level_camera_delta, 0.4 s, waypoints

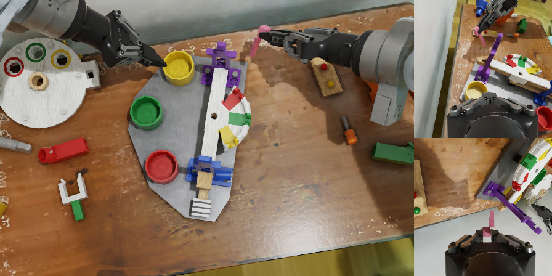R 84 766 355, -72 55 43, -70 -57 -43, 15. L -91 771 307, 64 76 -9, 15 -24 -96, 0. Camera 864, -2 97 23, 100 2 0

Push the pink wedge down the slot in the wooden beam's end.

R483490509528468502485 L500501499500500500500
